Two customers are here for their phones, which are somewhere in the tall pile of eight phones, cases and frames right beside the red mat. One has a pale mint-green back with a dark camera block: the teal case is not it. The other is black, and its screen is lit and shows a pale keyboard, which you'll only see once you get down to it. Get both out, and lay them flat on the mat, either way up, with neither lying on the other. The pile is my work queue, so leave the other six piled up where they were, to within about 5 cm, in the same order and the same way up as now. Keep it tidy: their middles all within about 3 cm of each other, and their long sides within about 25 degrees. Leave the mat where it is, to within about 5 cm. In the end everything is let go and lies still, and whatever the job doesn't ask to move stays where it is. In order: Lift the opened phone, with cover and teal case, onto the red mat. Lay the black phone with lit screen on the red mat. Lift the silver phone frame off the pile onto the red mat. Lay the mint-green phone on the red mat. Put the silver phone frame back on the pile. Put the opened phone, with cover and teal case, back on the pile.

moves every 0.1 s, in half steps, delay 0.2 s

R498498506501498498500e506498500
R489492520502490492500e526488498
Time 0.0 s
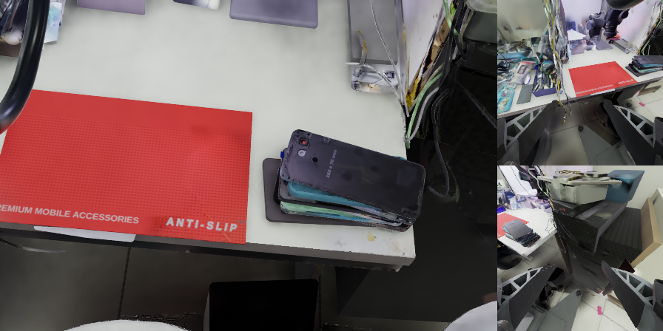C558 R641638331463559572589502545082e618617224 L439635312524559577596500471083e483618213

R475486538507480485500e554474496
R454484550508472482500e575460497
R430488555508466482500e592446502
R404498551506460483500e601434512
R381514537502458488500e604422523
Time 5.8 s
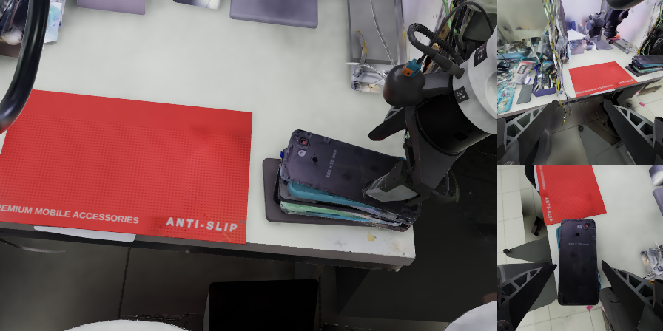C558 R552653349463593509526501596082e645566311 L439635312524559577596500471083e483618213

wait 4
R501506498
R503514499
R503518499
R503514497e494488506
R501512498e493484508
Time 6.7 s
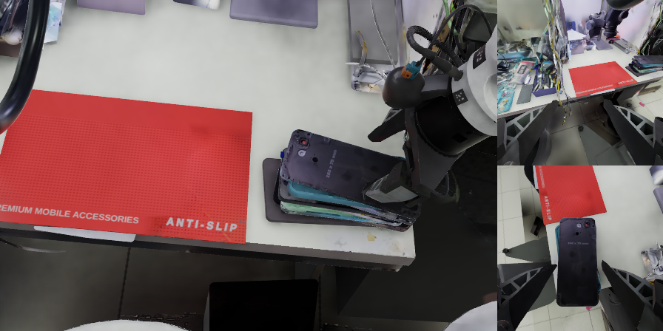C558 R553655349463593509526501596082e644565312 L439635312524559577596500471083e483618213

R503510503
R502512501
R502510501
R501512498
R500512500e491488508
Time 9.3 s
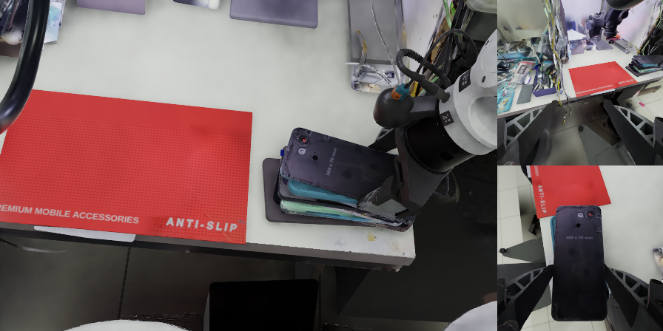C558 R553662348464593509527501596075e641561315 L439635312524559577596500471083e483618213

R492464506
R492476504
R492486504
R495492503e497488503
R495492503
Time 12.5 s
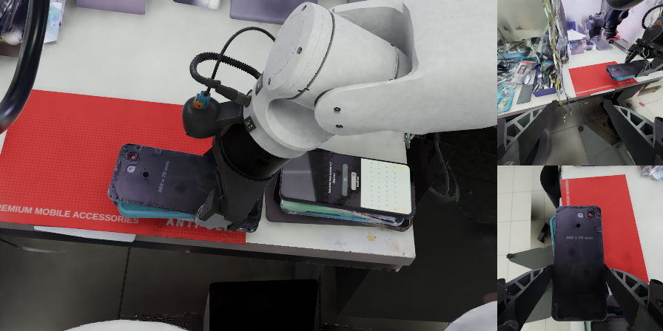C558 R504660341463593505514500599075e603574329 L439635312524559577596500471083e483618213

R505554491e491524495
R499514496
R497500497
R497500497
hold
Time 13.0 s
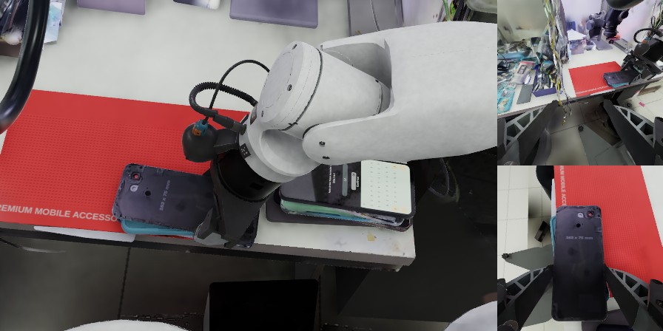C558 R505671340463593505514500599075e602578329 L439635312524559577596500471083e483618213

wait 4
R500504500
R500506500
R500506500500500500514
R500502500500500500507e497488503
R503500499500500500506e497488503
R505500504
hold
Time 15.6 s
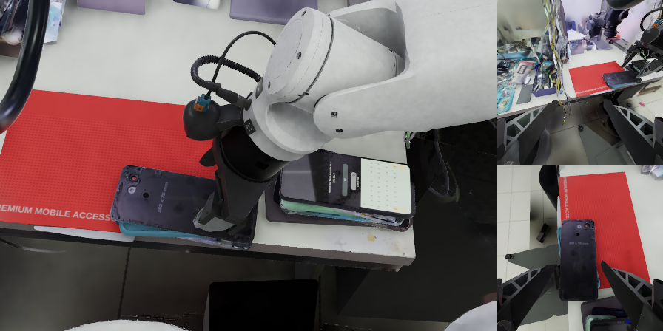C558 R505661340463593505513500599081e604566330 L439635312524559577596500471083e483618213

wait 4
R508500502e509502499
R528498511499498504500e535506497
R559496525498498506500e571510489
R588496533498500506500e597514479
R610498531499498504500e610516466
R625500528e615514455
R632500522499500497500e610512447
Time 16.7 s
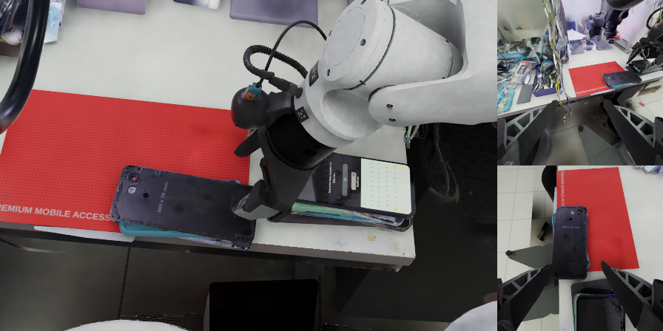C558 R521660346459591503510501600081e618567326 L439635312524559577596500471083e483618213

R624502513499500496500e594508444
R601502507501502496500e572504452
R563502501e544502468
R525500500e517502487
R506500500
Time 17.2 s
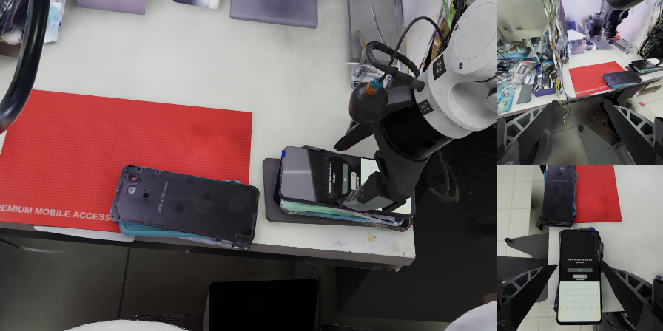C558 R548660349462592503509500600081e638569316 L439635312524559577596500471083e483618213

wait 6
R502502501501500498500
R503506503
R501508503
R500510500
R501510498
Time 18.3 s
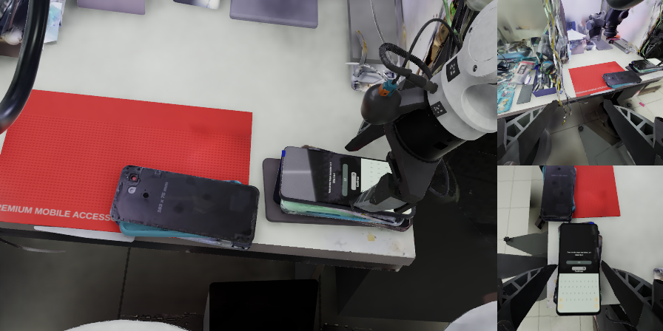C558 R549661349462593504510500600081e640569315 L439635312524559577596500471083e483618213

R500512500e493490508
R502512501e491488510
R503508503
R501506503
R499504502500498500460
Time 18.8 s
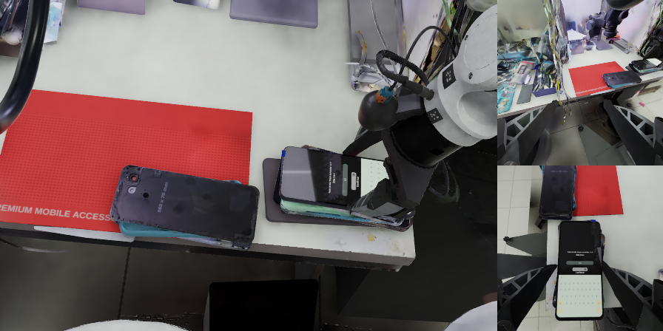C558 R549663349462593504510500600081e639568316 L439635312524559577596500471083e483618213

R500504500498500499460
R502504501499500497460
R502502501501500498460
R502502501501500498460
R504502499
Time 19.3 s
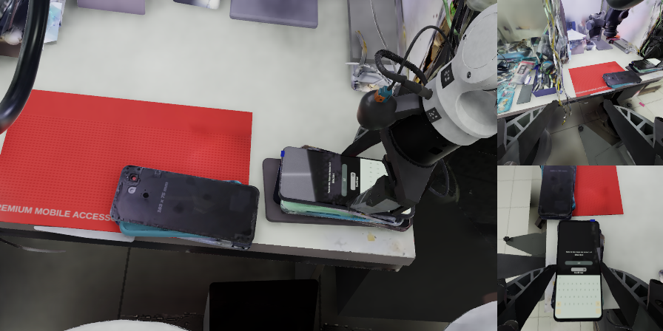C558 R548663349462592503509500600075e639568316 L439635312524559577596500471083e483618213

R503502499
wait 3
R502490501
R502478501
R498468499
R492462504
R492464506
R492476506
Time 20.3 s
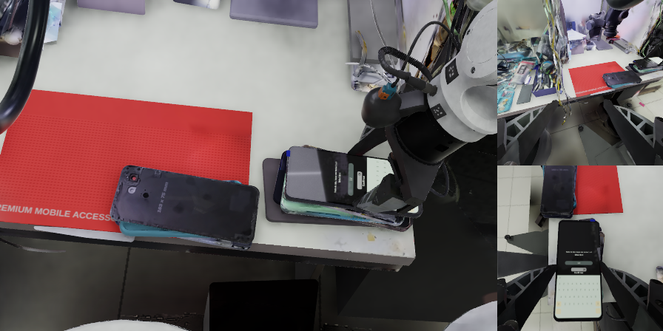C558 R550660349464593503509501600075e639566316 L439635312524559577596500471083e483618213

R492486504e499486502
R492490504e499488502
R494490504
R492492504
R492492504
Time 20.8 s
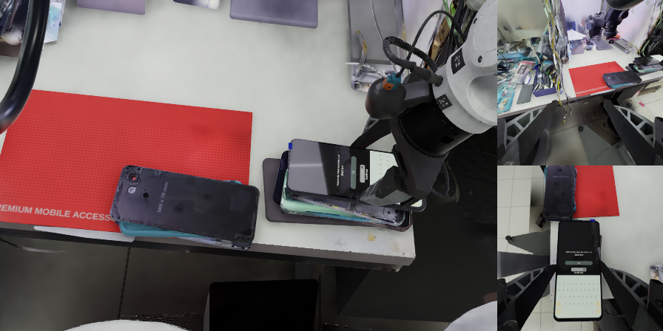C558 R550658349464593503510500600075e640564316 L439635312524559577596500471083e483618213

R495492503
R495494503
R497496501
hold
hold
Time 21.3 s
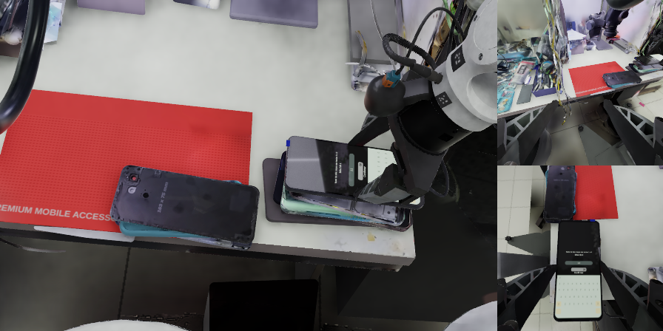C558 R549657349463593504509500600075e638564317 L439635312524559577596500471083e483618213

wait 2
R494502506e494502504
R480506523e475506519
R457512543501500496490e448512536
R433518558504500495490e422518546
R408516563e400524550
R390514561501502498490e387528545
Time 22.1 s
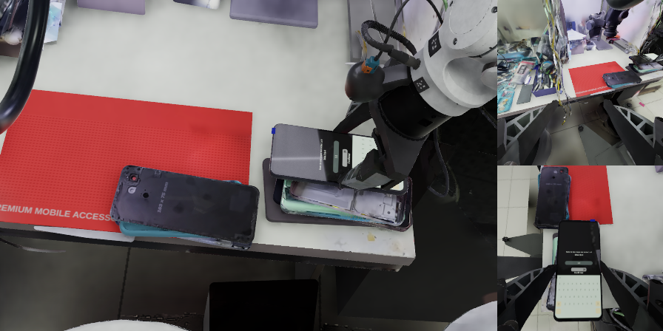C558 R538659359465593505509498600075e626567322 L439635312524559577596500471083e483618213

R374510552e377530536
R367506535499504502490e374530524
R372502518499506504490e385526511
R389500506497506503490e398522503
R412500499e419518497
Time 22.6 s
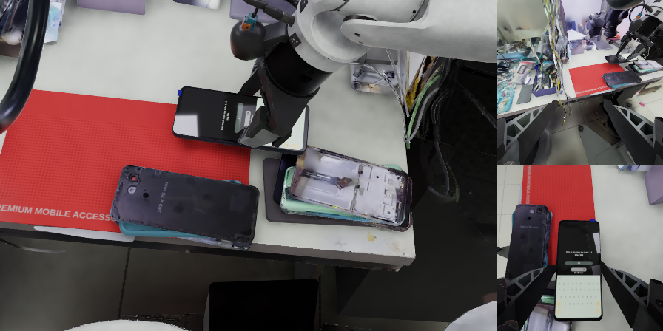C558 R507660368464593505511499599075e601572330 L439635312524559577596500471083e483618213

R448502498e451512497
R480504498e482506498
R497504501
hold
hold
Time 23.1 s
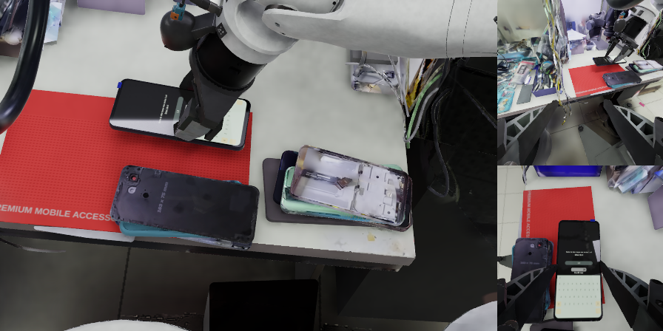C558 R497660367463593505512500599075e589575329 L439635312524559577596500471083e483618213

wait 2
R500524500499500502490e497512497
R502566501e484532491
R505580497e481538488
R506548496e486524491
R501512498
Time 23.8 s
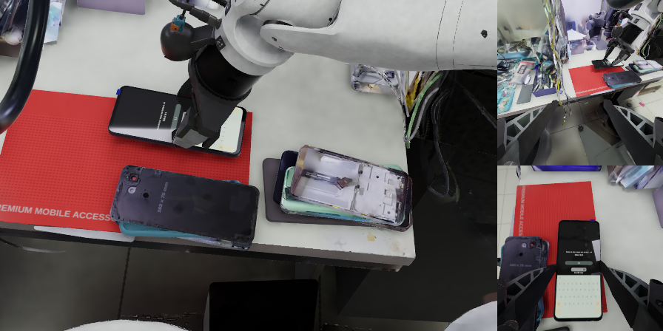C558 R497669367462592505512500599075e588578329 L439635312524559577596500471083e483618213

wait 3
R500502500
R500506500
R500506500500500500514
R500504500501500498508
R500502500501500498507
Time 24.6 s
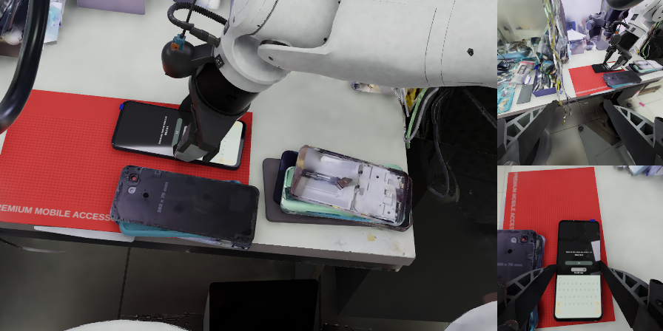C558 R497671367462592505512500599078e587580328 L439635312524559577596500471083e483618213

hold
R506502502
R504502501
R504502501
R504490501
R502476501
R499468502
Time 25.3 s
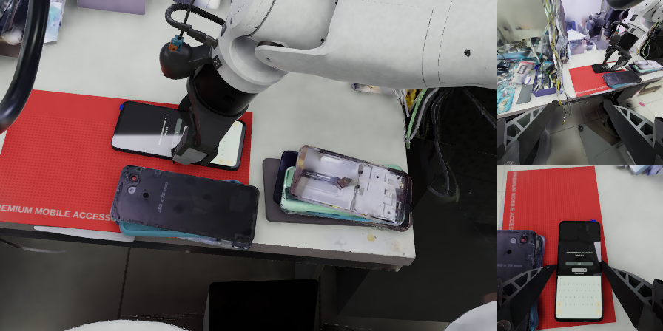C558 R498671367463593505512500599081e586580328 L439635312524559577596500471083e483618213

R497480501
R497492501
Re499490502
hold
hold
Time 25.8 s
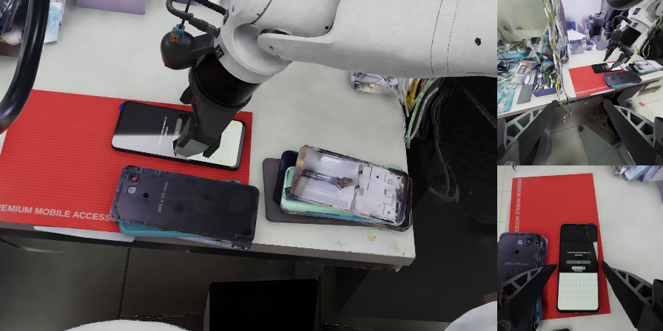C558 R498667367463593505513500599081e587578329 L439635312524559577596500471083e483618213

hold
hold
hold
hold
hold
hold
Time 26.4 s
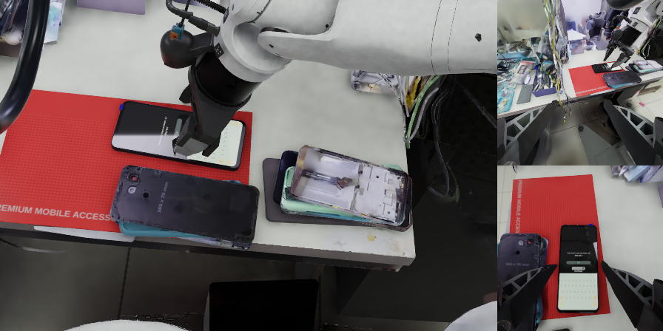C558 R497667367463593505513500599081e589577329 L439635312524559577596500471083e483618213

R508500501e508498501
R525498502e524496504
R553498505501502498500e549494505
R577496504499504497500e570490504
R592492496499504497500e586486501
R602488489501506498500e601480495
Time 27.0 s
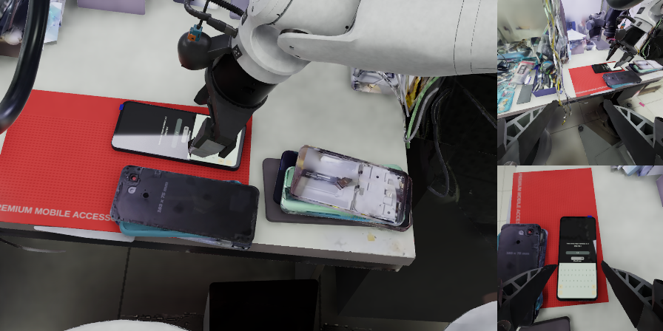C558 R509666367464593505514500599081e599575329 L439635312524559577596500471083e483618213

R608484478e609478487
R609478468499504497500e611478475
R605472461500506500500e610476466
R593466452e606476459
R584468449499504502500e595478453
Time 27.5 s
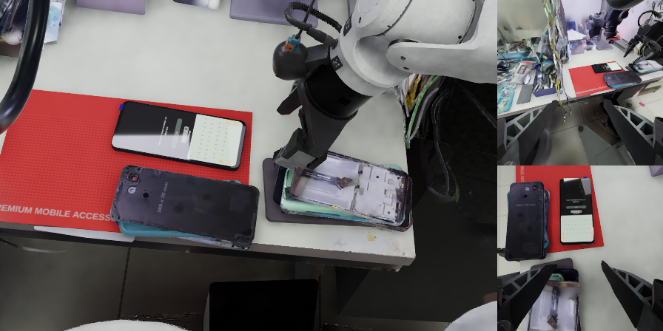C558 R533662362465593507519500598081e621571325 L439635312524559577596500471083e483618213

R569468451e581482453
R555472455501504503500e565484456
R536476466e550486464
R522486478e528492478
R509494490e511496491
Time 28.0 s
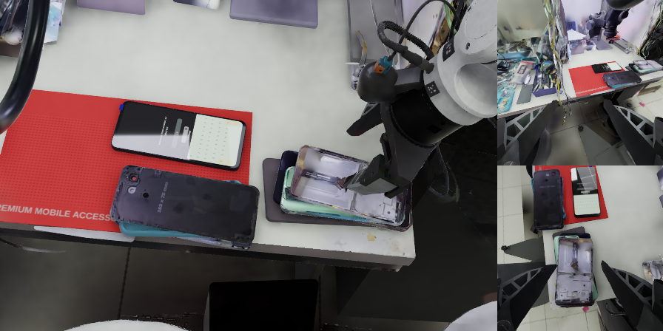C558 R549655351464593508522500598081e640567316 L439635312524559577596500471083e483618213

R504498499
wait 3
R502508501
R502518501
R503522499
R501522498500502500500
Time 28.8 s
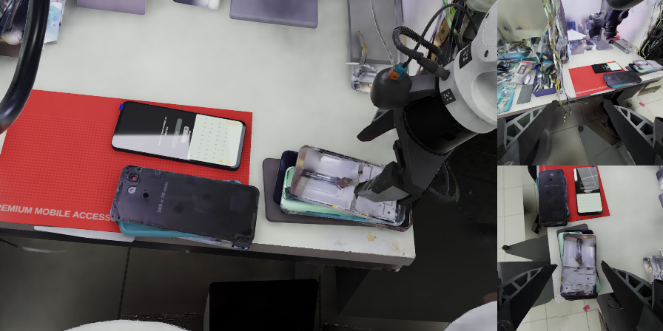C558 R550656350463593508522500598081e642566314 L439635312524559577596500471083e483618213

R498520499e491490510
R499518497e490484511
R503510503
R501510503
R499510502
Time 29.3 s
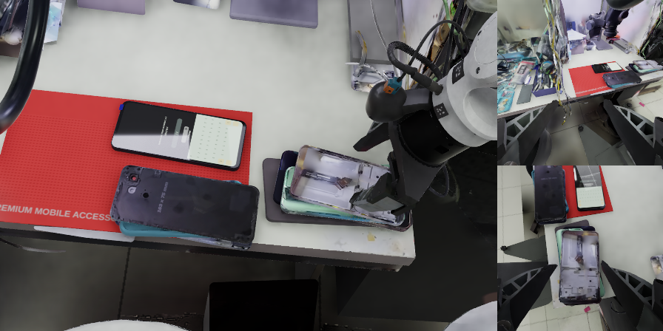C558 R550660349463593509522500597081e641566315 L439635312524559577596500471083e483618213

R500512500
R500512500
R500512500e491490508
R500512500e491488510
R501508503
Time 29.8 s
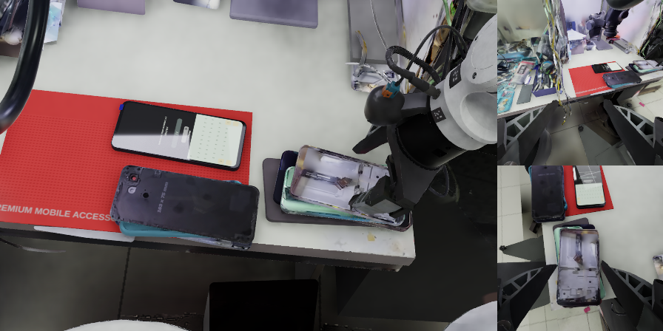C558 R550662349463593508523500597081e640566315 L439635312524559577596500471083e483618213

R499508502
R499508502
R500510500
R500510500
R500512500
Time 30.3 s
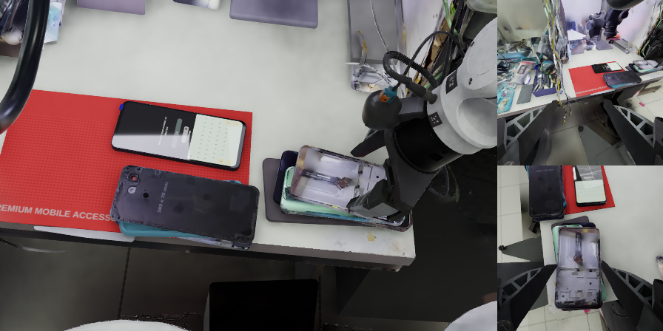C558 R550664350463593509523500597081e639565316 L439635312524559577596500471083e483618213

R500512500500502500500
R501510498e494494506
R499504497498500499460e494492506
R499500502500500500460
R499500504500500500460
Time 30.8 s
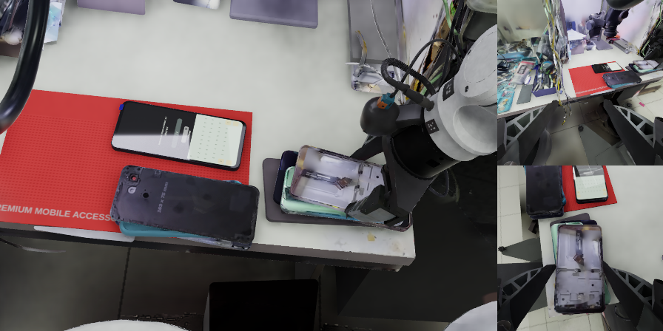C558 R550666349464593508523500597076e638565317 L439635312524559577596500471083e483618213

R499500502500500500460
R499500502500500500460
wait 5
R500488500
R500476500
R499466502
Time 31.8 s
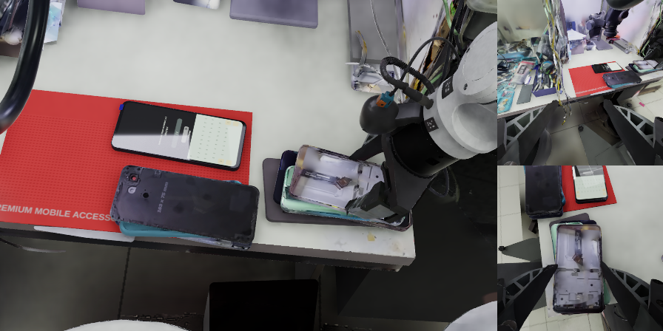C558 R550665349464593508523500597076e638564317 L439635312524559577596500471083e483618213

R499478502
R500490500
hold
hold
hold
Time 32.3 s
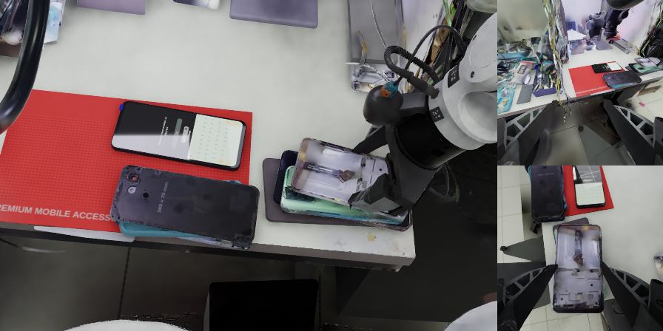C558 R550662349464593508523500597076e637563318 L439635312524559577596500471083e483618213

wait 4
R489502503e491502508
R458506507503496499490e465510524
R413508508505492497490e429520544
R374510499503490497490e399530553
R347506484503490499490e378538551
R334502467501490503490e372542538
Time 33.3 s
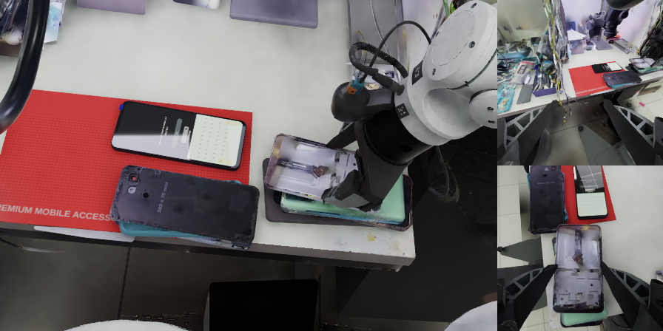C558 R531663350465593509519497598076e624567324 L439635312524559577596500471083e483618213

R341498451499490504490e379540524
R371496450497492503490e400532512
R417494465499494504490e436520504
R464498486e473510500
R492502498
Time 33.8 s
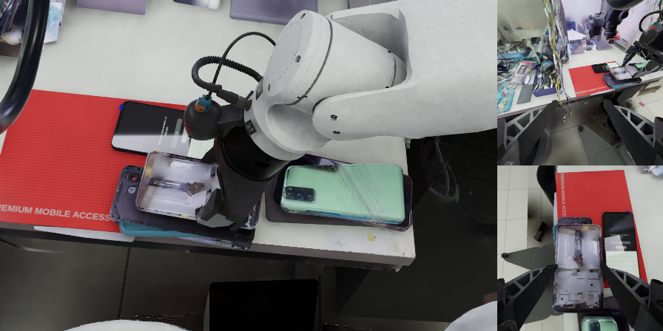C558 R501662341463593507512498599076e602573330 L439635312524559577596500471083e483618213

hold
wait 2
R498508499e494504500
R498520499e492508499
R499524497e492510499
R501516496e494506498
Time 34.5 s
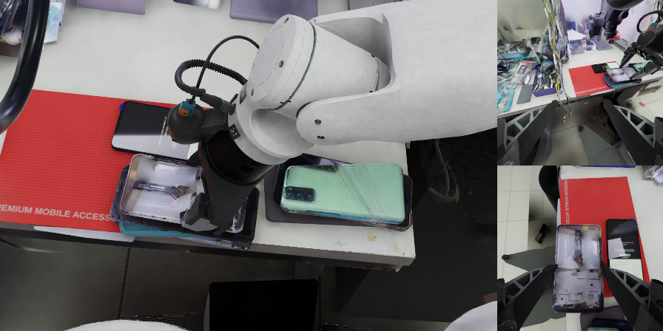C558 R501663341462592507512498599076e600574330 L439635312524559577596500471083e483618213

R499504497
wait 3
R501504498
R501508498
R500506500499500497514e491486503
R500504500499500497506e491486503
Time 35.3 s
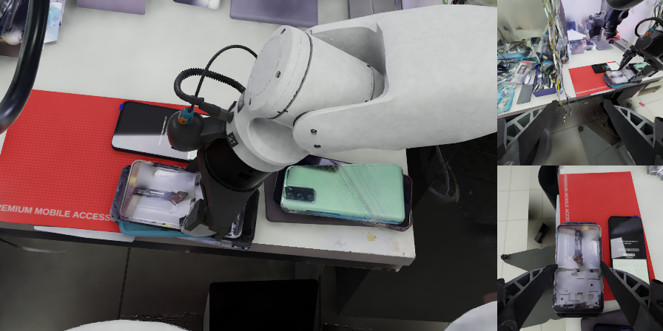C558 R501666341462592507512498599076e599575330 L439635312524559577596500471083e483618213

R499498502502500501505
hold
hold
hold
R502490501
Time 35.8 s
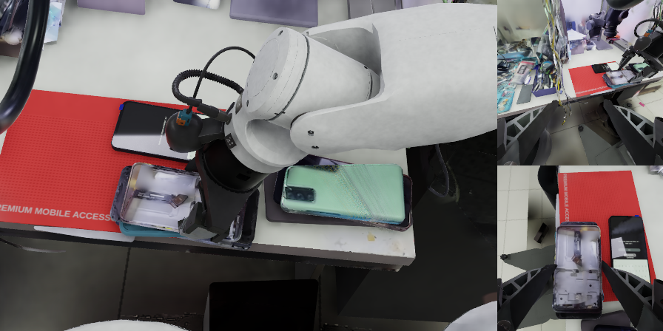C558 R501666341463593507512498599081e598573330 L439635312524559577596500471083e483618213

R502478501
R499474502e494462506
R497482503e492466506
R501494504
hold
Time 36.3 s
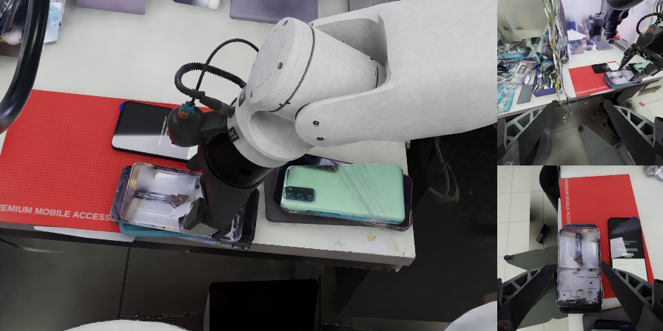C558 R501662341463592506513498599081e599571330 L439635312524559577596500471083e483618213

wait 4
R501498503499500502500e506502500
R508498513497502510500e527508496
R520496528494504519500e559518492
R540496538494504525500e586528482
R560494543495504530500e606532471
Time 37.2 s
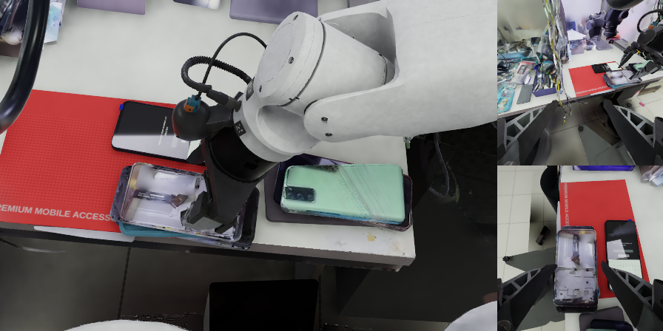C558 R502662343456590505513500599081e605571329 L439635312524559577596500471083e483618213

R584496540497500528500e617530458
R605500532498496525500e619526444
R622504519502492520500e616522433
R635510506505490512500e608514426
R636516489504488506500e594506425
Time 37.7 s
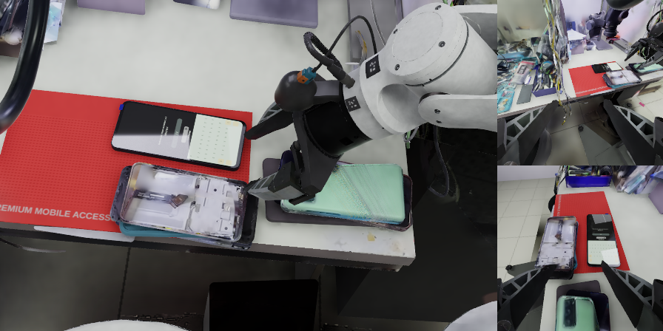C558 R527661352436577502506503600081e632576317 L439635312524559577596500471083e483618213

R626518480504488501500e575498432
R602516478501490496500e555496446
R564510485501494496500e532498466
R523502495e513500485
R507502498
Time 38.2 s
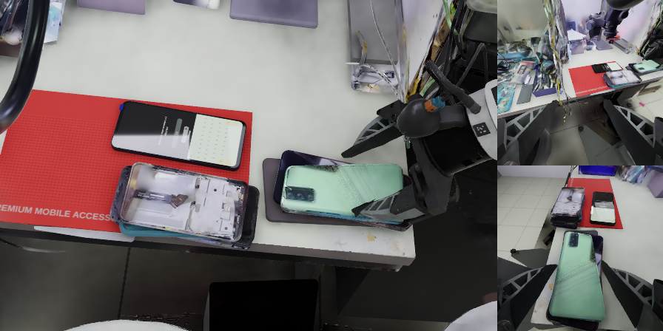C558 R551664349436577499497500600081e648577305 L439635312524559577596500471083e483618213

hold
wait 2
R502504501
R504506501
R503506503
R501508503
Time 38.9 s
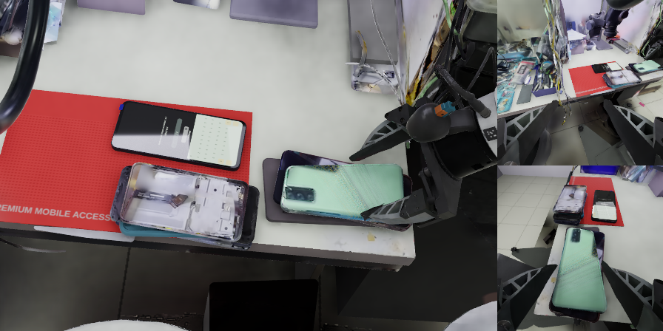C558 R552665348436577498497500600081e649577304 L439635312524559577596500471083e483618213

R500508500
R498510499
R498510499
R501512498
R501512498
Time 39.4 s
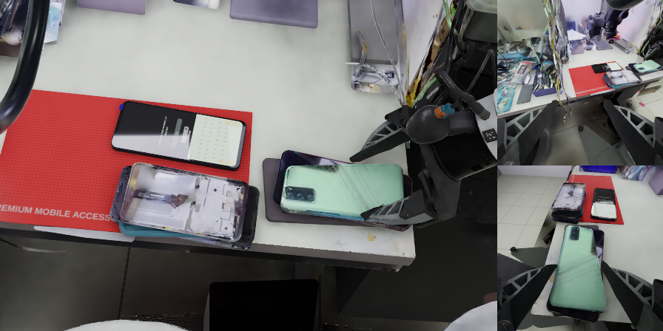C558 R552666349436577499497500600081e648578304 L439635312524559577596500471083e483618213

R500512500
R498508499498500499460
R500504500498500499460
R501502498500500500460
R501502498500500500460
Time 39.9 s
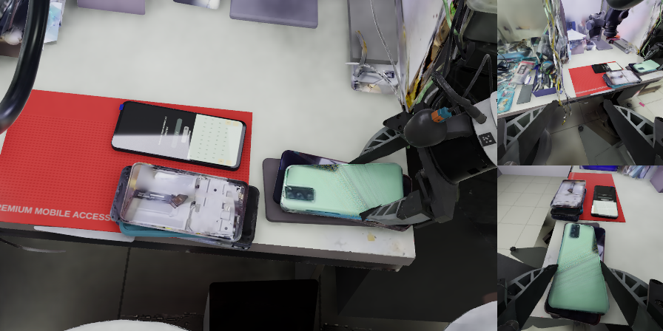C558 R552667349436576498497500600075e648579304 L439635312524559577596500471083e483618213

R501502498500500500460
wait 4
R501490498
R500478500
R499468502
R496464507
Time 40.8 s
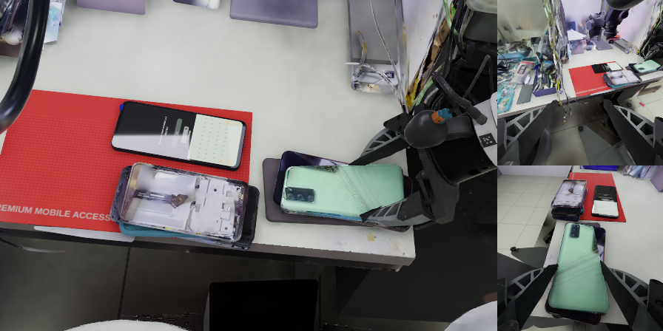C558 R552667348436577498497501600075e648578304 L439635312524559577596500471083e483618213

R496476507
R496486507
R496490505
R496490505
R496490505
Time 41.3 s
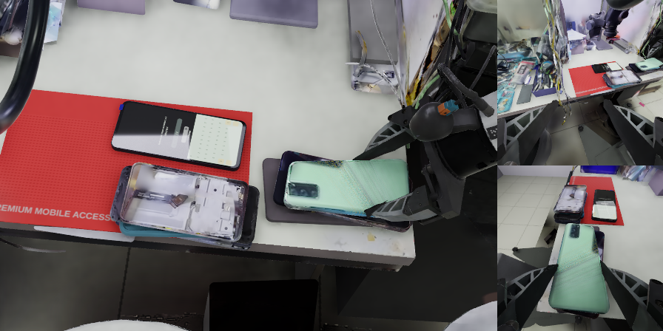C558 R552664348436577498497501600075e649577304 L439635312524559577596500471083e483618213

R499494504
R499496502
hold
hold
hold
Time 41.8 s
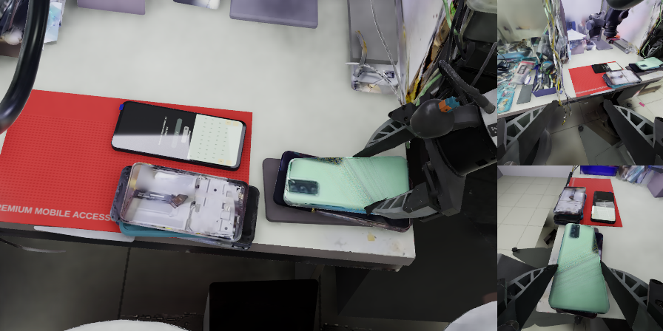C558 R552662348436577498497500600075e649577304 L439635312524559577596500471083e483618213

hold
R495500503e497502501
R479500512501504503490e491504510
R457500524502508507490e479510520
R436500534503512511490e467516529
R419500543504516514490e457520536
R405500547502520513490e447524542
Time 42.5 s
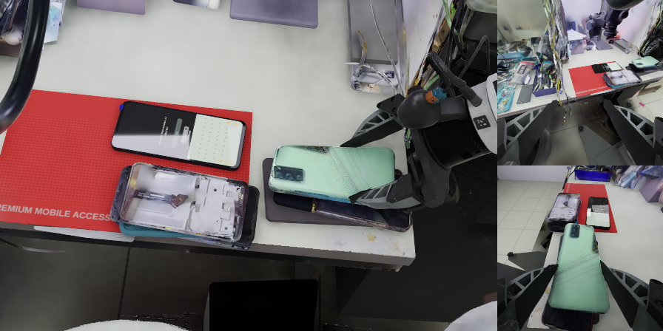C558 R544661354432573504503498600075e645578307 L439635312524559577596500471083e483618213

R394500550502522513490e435526544
R383500555501526515490e424528545
R380500554499528515490e414528544
R380504547499530510490e405528541
R379504543499534508490e398526534
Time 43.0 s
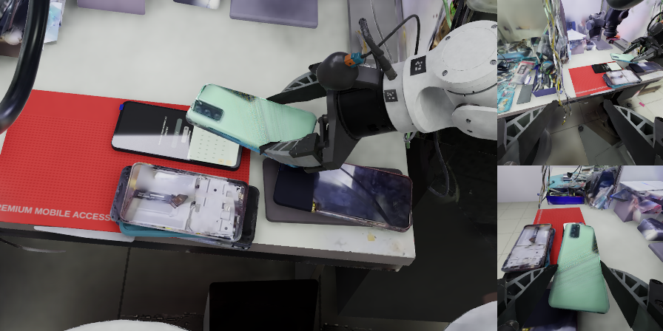C558 R514659369426562524529499596075e625585318 L439635312524559577596500471083e483618213

R380508533498534508490e392524528
R386510520494534504490e386520520
R396512510494536500490e385516511
R403512496492534498490e386514503
R411514482491532495490e389510493
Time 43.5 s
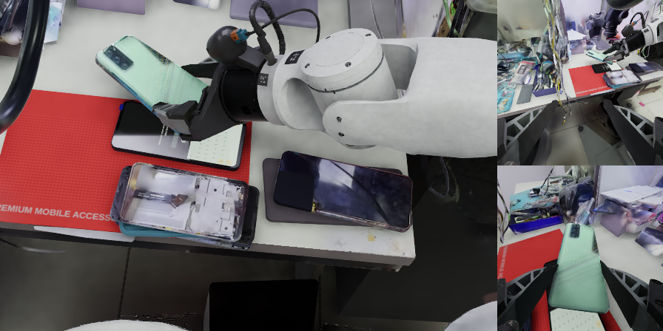C558 R488660377433561543557504582075e602589324 L439635312524559577596500471083e483618213

R423514471492530491490e393506486
R433512459491528489490e399502482
R444510452491526489490e407500476
R453506449492522487490e416498473
R465504447494518487490e427496472
